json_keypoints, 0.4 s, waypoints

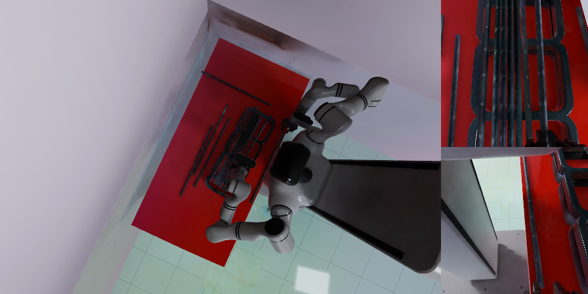R 44 -214 46, 0 52 -85, 100 -2 -1, 24. L 191 71 92, -1 -24 -97, -100 9 -1, 10. Camera 302 68 1326, 2 -4 -100, -91 -42 0
{"right": {"points": [44.3, -276.3, 148.9, 21.9, -213.7, 46.6, 65.9, -214.3, 46.0]}, "left": {"points": [192.3, 99.2, 208.2, 175.6, 72.3, 91.5, 205.9, 69.7, 91.7]}}

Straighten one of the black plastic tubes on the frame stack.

{"right": {"points": [42.1, -269.3, 146.2, 19.5, -206.5, 43.9, 64.3, -206.7, 43.7]}, "left": {"points": [192.2, 99.3, 208.2, 180.7, 71.9, 91.5, 200.7, 70.1, 91.7]}}
